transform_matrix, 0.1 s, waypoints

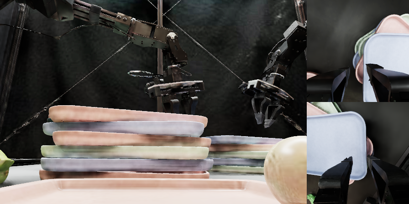R 281 -305 132, 10 35 -93, 37 -88 -29, 24. L 199 -60 111, 22 -19 -96, 41 -87 26, 24. Camera -310 15 36, 97 1 26, 0 -100 1
right matrix: 0.922 0.375 0.100 0.281 0.320 -0.880 0.351 -0.305 0.219 -0.292 -0.931 0.132; gripper: 0.024
left matrix: 0.886 0.410 0.219 0.199 0.450 -0.873 -0.186 -0.060 0.115 0.263 -0.958 0.111; gripper: 0.024

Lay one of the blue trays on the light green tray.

right matrix: 0.921 0.387 0.040 0.274 0.350 -0.871 0.346 -0.315 0.169 -0.304 -0.938 0.105
left matrix: 0.882 0.409 0.235 0.190 0.454 -0.871 -0.188 -0.079 0.128 0.272 -0.954 0.101; gripper: 0.025
